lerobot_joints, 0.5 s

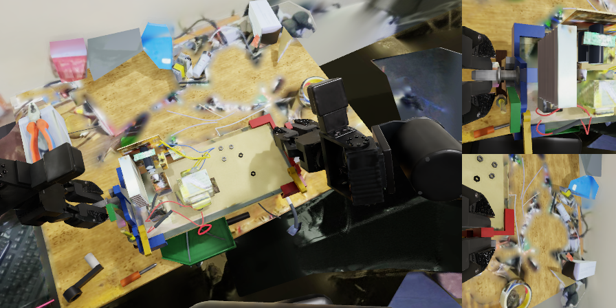R joints -45 -65 55 -134 -107 28 -63, 458 -163 202, 70 13 -70, 18 -98 -1, 12. L joints 103 103 98 -124 34 47 -54, 387 247 164, 6 -39 -92, -99 -15 1, 14. Camera 157 24 823, 40 -9 -91, -21 -98 0
{"right_j1.pos": -45.2, "right_j2.pos": -65.1, "right_j3.pos": 55.2, "right_j4.pos": -134.0, "right_j5.pos": -107.3, "right_j6.pos": 28.3, "right_j7.pos": -63.0, "right_grip.pos": 15, "left_j1.pos": 102.9, "left_j2.pos": 103.2, "left_j3.pos": 98.2, "left_j4.pos": -124.3, "left_j5.pos": 33.6, "left_j6.pos": 47.0, "left_j7.pos": -53.7, "left_grip.pos": 17}

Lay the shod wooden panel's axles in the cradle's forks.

{"right_j1.pos": -43.2, "right_j2.pos": -64.8, "right_j3.pos": 54.4, "right_j4.pos": -133.8, "right_j5.pos": -105.7, "right_j6.pos": 28.2, "right_j7.pos": -62.7, "right_grip.pos": 0, "left_j1.pos": 103.5, "left_j2.pos": 103.1, "left_j3.pos": 98.0, "left_j4.pos": -124.1, "left_j5.pos": 33.4, "left_j6.pos": 46.2, "left_j7.pos": -52.8, "left_grip.pos": 0}
